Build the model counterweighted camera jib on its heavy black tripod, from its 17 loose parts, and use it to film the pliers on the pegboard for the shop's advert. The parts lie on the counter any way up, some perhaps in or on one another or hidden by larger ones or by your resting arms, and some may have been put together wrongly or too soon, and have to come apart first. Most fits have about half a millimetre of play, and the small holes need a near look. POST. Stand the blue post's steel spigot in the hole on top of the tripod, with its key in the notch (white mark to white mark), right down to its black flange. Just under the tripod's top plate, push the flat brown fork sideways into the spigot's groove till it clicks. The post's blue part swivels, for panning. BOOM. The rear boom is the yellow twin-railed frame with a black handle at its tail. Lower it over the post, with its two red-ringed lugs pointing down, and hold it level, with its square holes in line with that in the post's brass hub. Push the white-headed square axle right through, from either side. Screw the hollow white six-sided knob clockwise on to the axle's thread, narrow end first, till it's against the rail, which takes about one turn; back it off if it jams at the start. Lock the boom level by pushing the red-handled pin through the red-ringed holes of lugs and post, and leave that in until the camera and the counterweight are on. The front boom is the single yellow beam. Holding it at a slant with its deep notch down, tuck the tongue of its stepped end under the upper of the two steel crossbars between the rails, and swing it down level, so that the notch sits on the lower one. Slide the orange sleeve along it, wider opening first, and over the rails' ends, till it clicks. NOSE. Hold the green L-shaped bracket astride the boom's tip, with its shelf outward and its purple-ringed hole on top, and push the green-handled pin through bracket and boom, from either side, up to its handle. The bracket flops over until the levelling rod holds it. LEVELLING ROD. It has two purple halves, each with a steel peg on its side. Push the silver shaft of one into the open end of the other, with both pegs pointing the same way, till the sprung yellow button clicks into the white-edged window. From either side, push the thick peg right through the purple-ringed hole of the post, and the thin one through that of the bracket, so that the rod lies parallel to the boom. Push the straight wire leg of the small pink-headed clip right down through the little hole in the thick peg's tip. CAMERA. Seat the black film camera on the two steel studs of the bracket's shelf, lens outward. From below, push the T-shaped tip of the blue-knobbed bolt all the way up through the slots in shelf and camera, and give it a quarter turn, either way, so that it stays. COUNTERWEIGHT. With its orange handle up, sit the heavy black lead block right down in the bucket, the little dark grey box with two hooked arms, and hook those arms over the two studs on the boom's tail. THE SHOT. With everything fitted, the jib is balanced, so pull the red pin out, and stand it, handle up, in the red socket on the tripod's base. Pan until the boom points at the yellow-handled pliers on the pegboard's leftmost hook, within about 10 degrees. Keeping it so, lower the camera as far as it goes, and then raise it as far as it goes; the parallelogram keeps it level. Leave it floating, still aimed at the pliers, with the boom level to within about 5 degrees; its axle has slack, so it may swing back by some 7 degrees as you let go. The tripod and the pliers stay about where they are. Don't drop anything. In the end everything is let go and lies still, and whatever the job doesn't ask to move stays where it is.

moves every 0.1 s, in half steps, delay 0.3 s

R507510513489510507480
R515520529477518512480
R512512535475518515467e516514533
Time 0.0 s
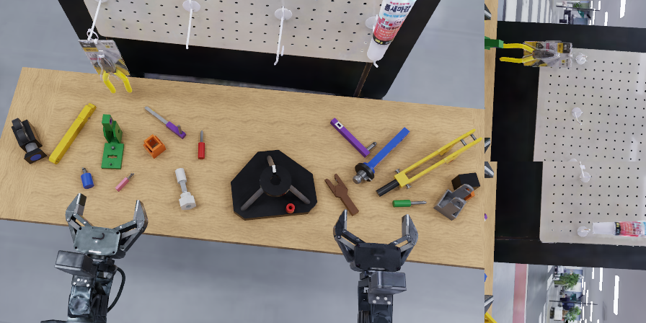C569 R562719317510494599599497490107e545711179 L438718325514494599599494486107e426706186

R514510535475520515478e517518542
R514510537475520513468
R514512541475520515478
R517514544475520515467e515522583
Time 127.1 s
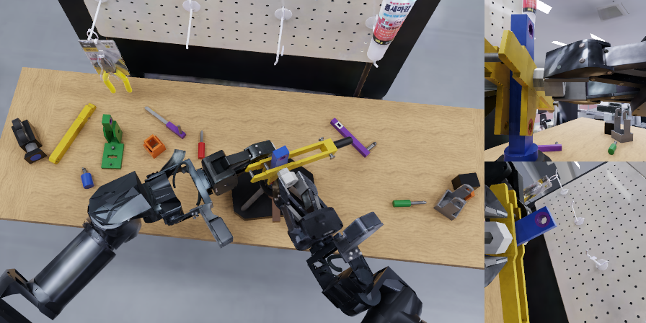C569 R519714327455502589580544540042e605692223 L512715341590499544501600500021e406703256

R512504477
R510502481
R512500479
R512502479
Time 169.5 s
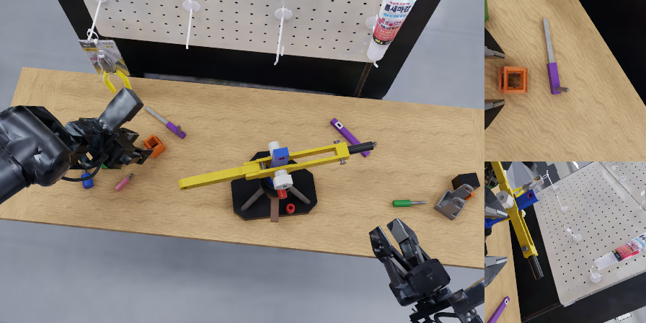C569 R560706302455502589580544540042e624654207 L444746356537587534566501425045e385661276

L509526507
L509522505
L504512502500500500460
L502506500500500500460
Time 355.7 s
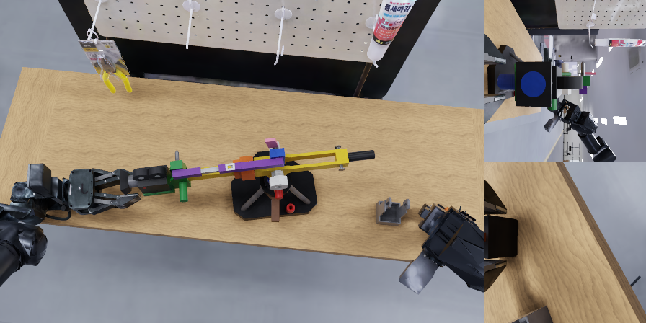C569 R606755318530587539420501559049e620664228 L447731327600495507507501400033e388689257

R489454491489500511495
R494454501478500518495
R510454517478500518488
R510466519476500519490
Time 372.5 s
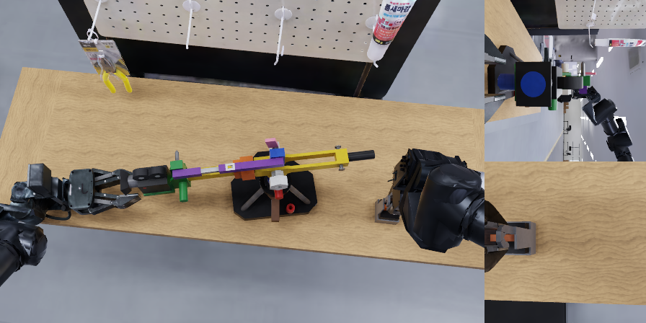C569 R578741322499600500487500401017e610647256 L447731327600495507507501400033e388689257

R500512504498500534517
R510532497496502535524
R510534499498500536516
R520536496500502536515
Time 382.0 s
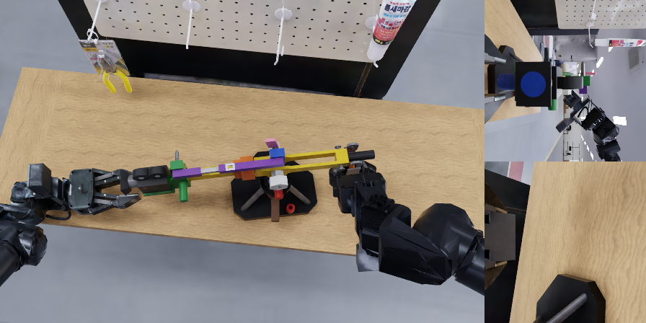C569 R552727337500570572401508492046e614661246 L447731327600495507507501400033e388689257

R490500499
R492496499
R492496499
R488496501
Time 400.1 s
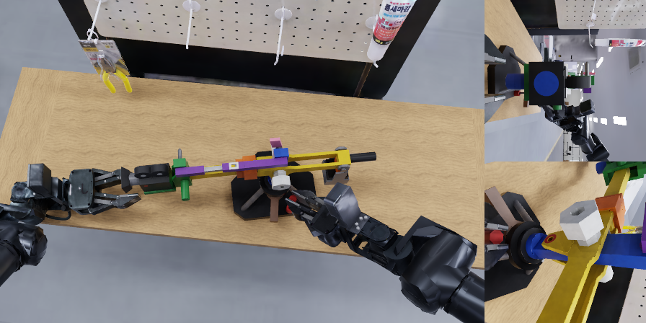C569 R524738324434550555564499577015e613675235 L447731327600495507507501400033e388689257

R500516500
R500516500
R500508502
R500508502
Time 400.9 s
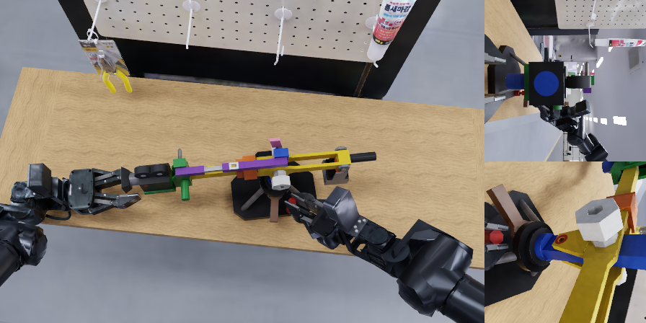C569 R524742323433550556564499577015e612677235 L447731327600495507507501400033e388689257

R500510502
R500504502
hold
hold
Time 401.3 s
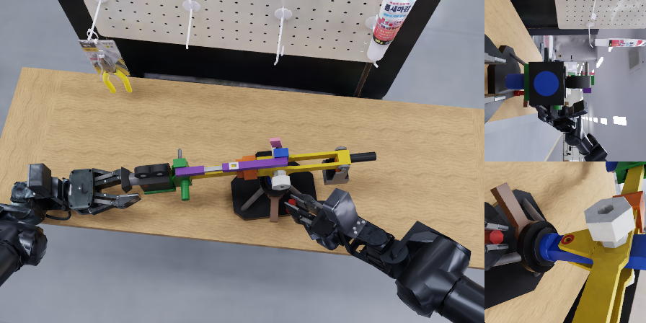C569 R524743323433550556564499577015e612678235 L447731327600495507507501400033e388689257

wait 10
R500504500500500500514
R500504500500500500512
R502502500500502500509
hold
hold
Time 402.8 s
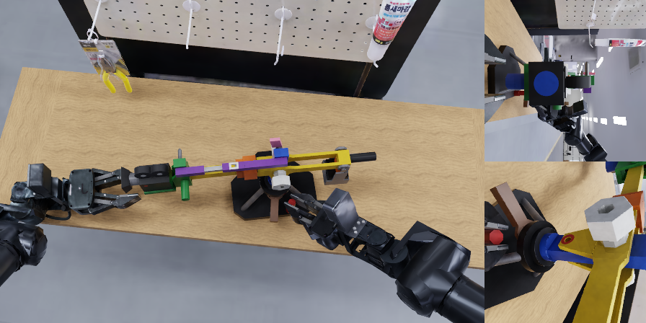C569 R524744324433549556564499577020e612678235 L447731327600495507507501400033e388689257

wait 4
R509492493
R519486486
R530476477500498500500
R537468470500496500500
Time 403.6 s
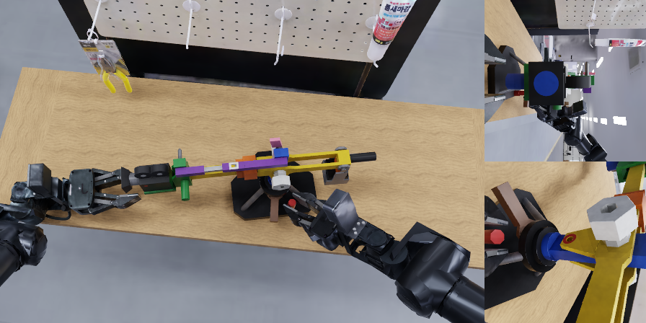C569 R525744323434549556564499577025e612677234 L447731327600495507507501400033e388689257

R548456475499484494500
R552444480497470488500
R556436498499466486500
R551438503499466486500
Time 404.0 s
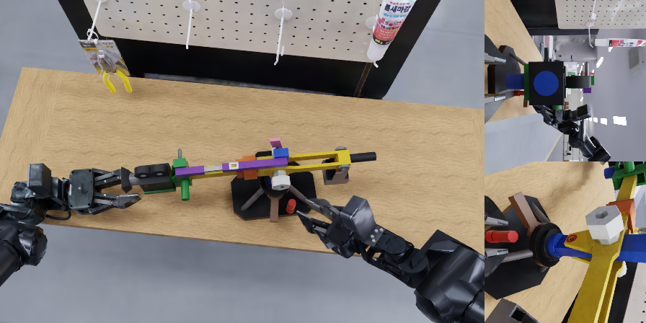C569 R532739318432550553561500579025e617671229 L447731327600495507507501400033e388689257

R553442504499468486500
R555442506501468486500
R555442508500468484500
R553442508498468484500
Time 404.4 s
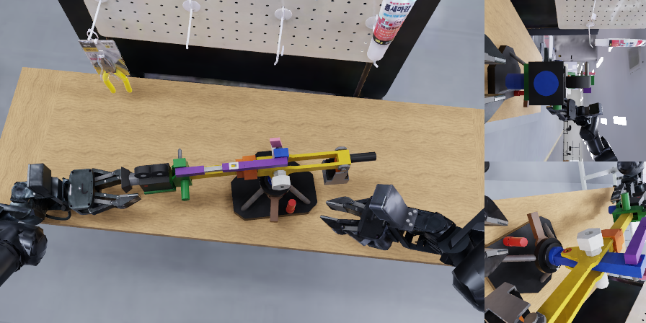C569 R541727314425558532538499592025e620662227 L447731327600495507507501400033e388689257

R554442518499466486500
R553442527499466486500
R543454550499476490500
R535464567501484494500
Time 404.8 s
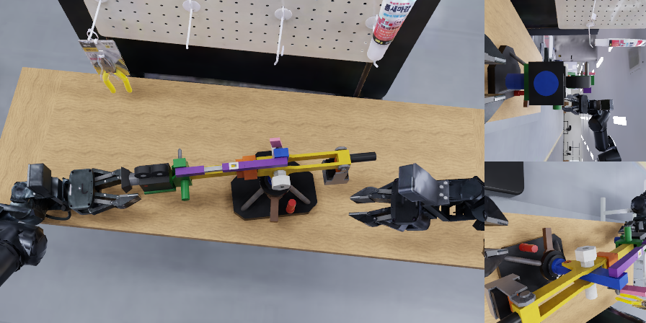C569 R552716313426567510512498599025e621658230 L447731327600495507507501400033e388689257

R531474563499488494500
R520482540502496496500e482514534
R508492537e483516526
R506500538
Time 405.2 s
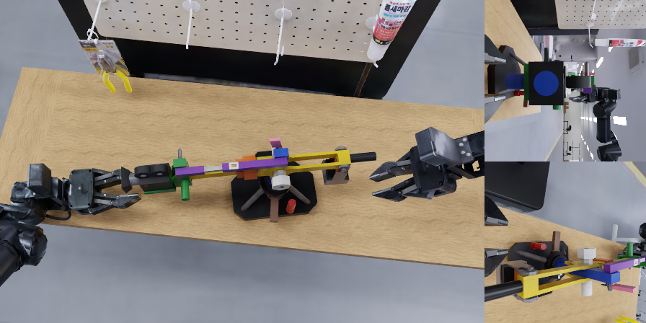C569 R560708322431572495493500600025e617658240 L447731327600495507507501400033e388689257

R504500536
R505496532
R505496526
R504498522
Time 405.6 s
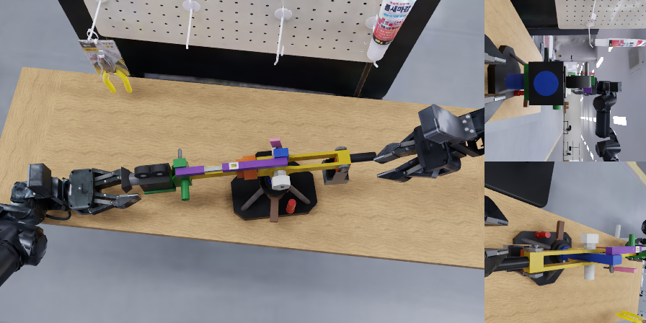C569 R562707329432573495492500600025e613661247 L447731327600495507507501400033e388689257

R504498518
R502498516
R502498518
R502498518
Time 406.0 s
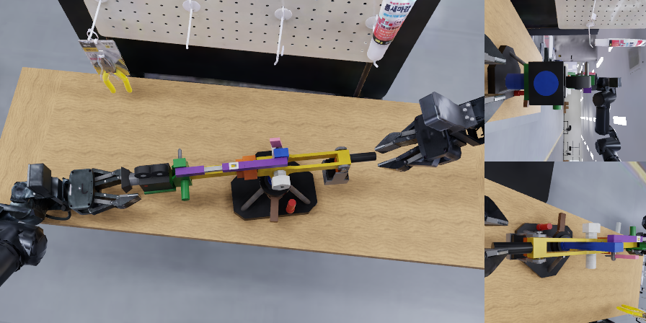C569 R563707334432573495492499600025e610661251 L447731327600495507507501400033e388689257

R501498512
R503500506
hold
hold
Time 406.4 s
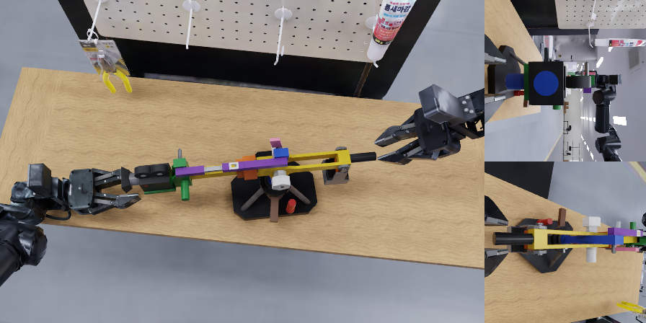C569 R563707337431573495492499600025e608662254 L447731327600495507507501400033e388689257

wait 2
R488512499500498500507
R478522498498498500507
R475528495498500500505
R485518496
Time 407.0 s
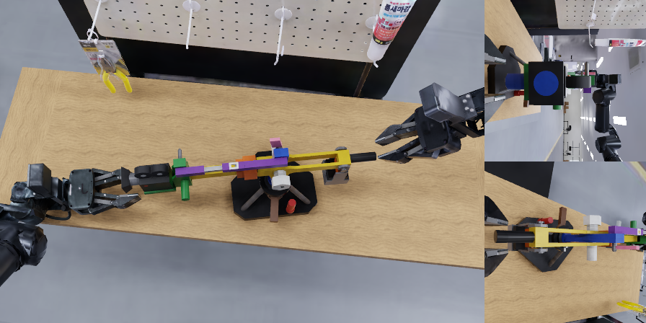C569 R563707337432573496492499600026e608662254 L447731327600495507507501400033e388689257

R489514495
R490514499
R488516497
R488514497
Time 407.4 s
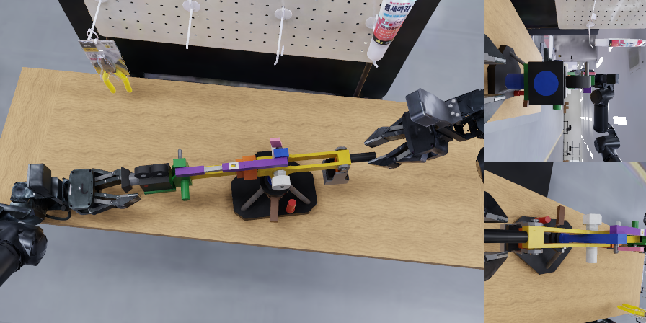C569 R559711337431573495492499600032e607663255 L447731327600495507507501400033e388689257

R490512497
R490512497
R490512497
R492510497500500500467
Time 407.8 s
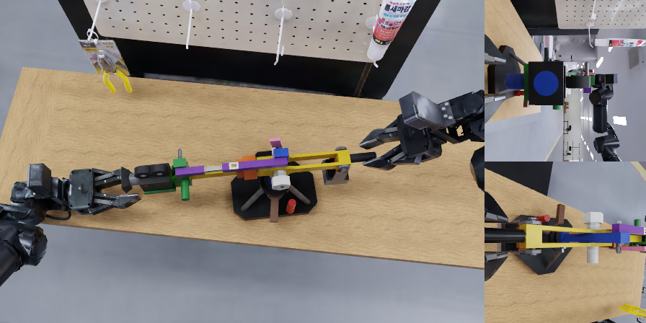C569 R557713337431573495492499600032e607664255 L447731327600495507507501400033e388689257

R496506498500500500467
R500504498498500500480
R500502498498500500484
R500502500500500500484
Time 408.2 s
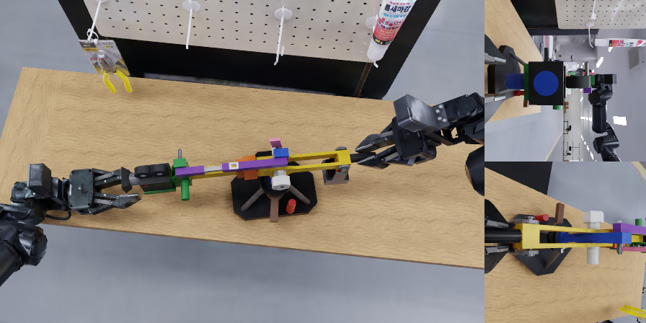C569 R556715337431573495492499600018e607665255 L447731327600495507507501400033e388689257

R500502500500500500484
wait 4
L471492491
L444486484
L440486484
L444486482
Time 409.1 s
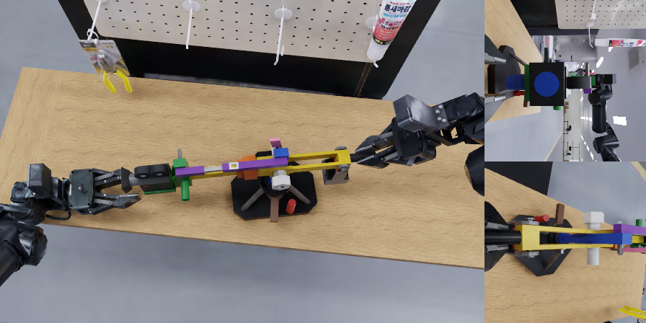C569 R556715337431573495492499600016e606665255 L446731327600495506506501400033e387689257

L438482480
L442486484
R500500482500514500490 L469494491
R500500464500526500490 L492500497
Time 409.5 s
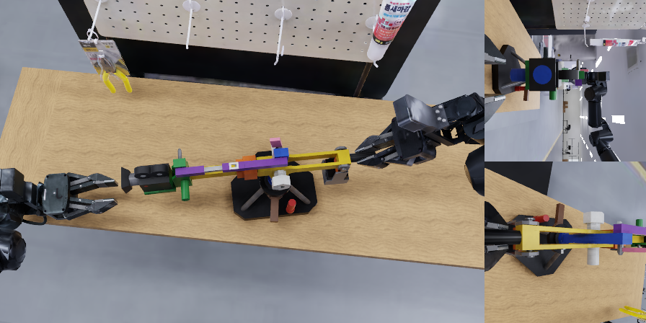C569 R556715337431573495492499600016e607665254 L434728324600495506506501400033e382685254

R497498456500528498490
R495498456500528498490
R493498456502528498490
R491498457502528500490
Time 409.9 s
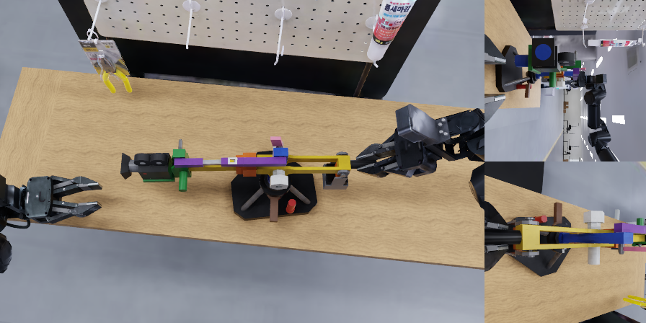C569 R556715332431572503505500600016e612664247 L429727322600495506506501400033e380684252

R487498457502528500490
R487496457502528498490
R486496461502526498490
R486496467500522498490
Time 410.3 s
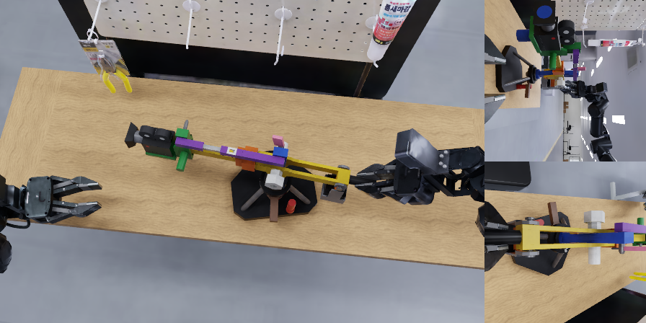C569 R554715323433572518527500596016e619660235 L429727322600495506507501400033e380684252

R489498475500516498490
R495496487502508500490
R495496488502508500490
R493496489500510500490
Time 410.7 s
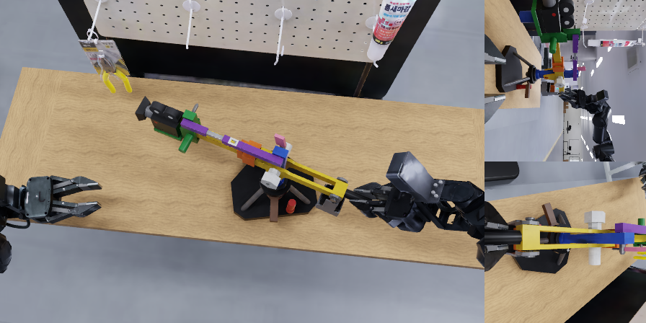C569 R552715316439573530545500590016e622656227 L428726322600495507507501400033e380684252

R493496489500508500490
R493496489502508500490
R493496489502510500490
R493496489500508500490
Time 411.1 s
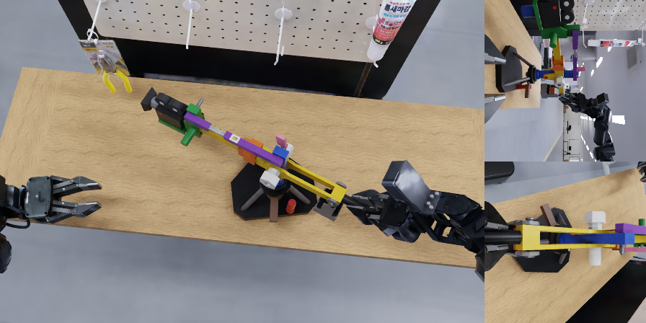C569 R550715314441573535551500586016e622655224 L428726322600495507507501400033e380684252

R497496494
R500496498
R500496498
R500496498
